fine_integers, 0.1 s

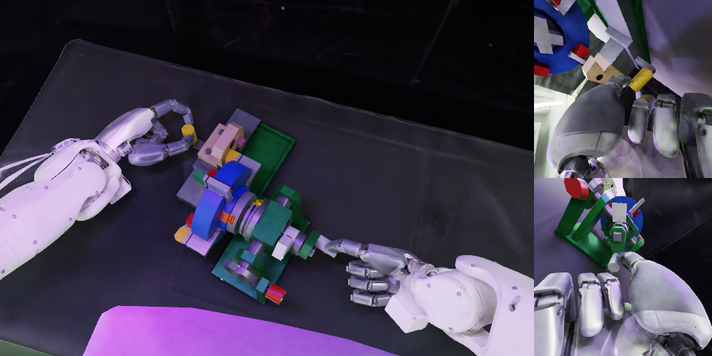R 392 -50 75, 3 100 -1, -1 1 100, 16, tips -41 -82 196, -39 -105 197, -21 -75 99, -2 -79 92, 15 -87 82. L 548 237 71, 34 -80 -50, 92 39 0, 21, tips -44 82 196, -43 112 197, -20 75 102, 0 77 96, 19 83 84. Camera 187 3 796, 38 9 -92, 24 -97 0
39177,-4987,7510,162,22105,21938,1586,-4142,-8155,19589,-3894,-10469,19687,-2098,-7528,9893,-217,-7884,9249,1478,-8697,8162,54836,23714,7146,11935,18094,-6929,2100,-4404,8206,19556,-4305,11157,19658,-1968,7469,10204,42,7654,9563,1873,8310,8443

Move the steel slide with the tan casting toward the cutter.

38531,-4880,7151,143,22152,21982,0,-4144,-8147,19594,-3892,-10467,19686,-2098,-7528,9893,-215,-7882,9250,1471,-8706,8155,54833,23721,7124,11936,18099,-6939,0,-4409,8198,19560,-4304,11156,19658,-1975,7479,10193,32,7669,9546,1873,8310,8443
